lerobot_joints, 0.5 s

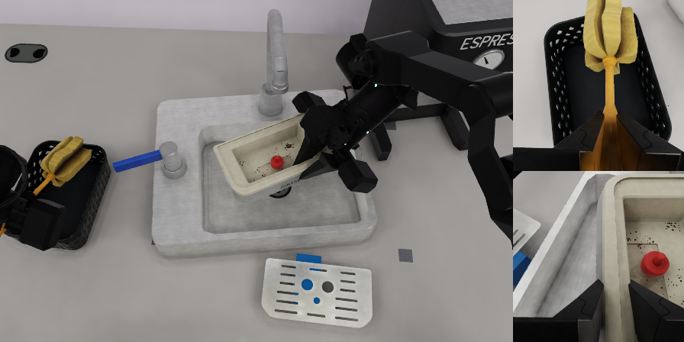R joints 19 139 107 -66 -43 -99, 371 -66 102, -30 62 -73, 90 44 0, 21. L joints 12 70 30 -16 12 28, 287 357 121, 54 -6 -84, -30 -95 -13, 12. Camera -4 -6 710, 52 2 -85, 4 -100 0
{"right_j1.pos": 18.9, "right_j2.pos": 139.4, "right_j3.pos": 107.2, "right_j4.pos": -65.5, "right_j5.pos": -43.5, "right_j6.pos": -98.8, "right_grip.pos": 26, "left_j1.pos": 11.6, "left_j2.pos": 70.2, "left_j3.pos": 30.3, "left_j4.pos": -15.6, "left_j5.pos": 12.2, "left_j6.pos": 28.3, "left_grip.pos": 15}

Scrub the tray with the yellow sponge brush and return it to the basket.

{"right_j1.pos": 18.0, "right_j2.pos": 139.1, "right_j3.pos": 107.0, "right_j4.pos": -65.2, "right_j5.pos": -43.4, "right_j6.pos": -96.1, "right_grip.pos": 0, "left_j1.pos": 8.9, "left_j2.pos": 77.1, "left_j3.pos": 26.0, "left_j4.pos": -6.6, "left_j5.pos": 10.6, "left_j6.pos": 13.8, "left_grip.pos": 0}
